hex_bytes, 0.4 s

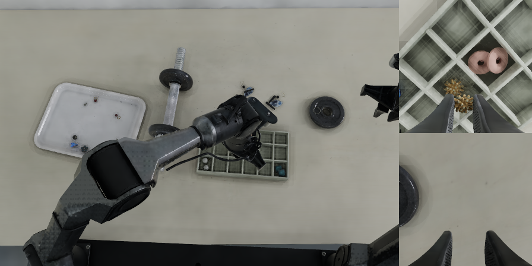R 433 749 336, 1 100 3, 93 0 -36, 26. L 85 804 269, 7 100 5, 63 -1 -78, 15. Camera 855, -1 93 36, 100 1 0

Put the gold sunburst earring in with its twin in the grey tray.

800800800800800800BF380680080880980B7E5B28
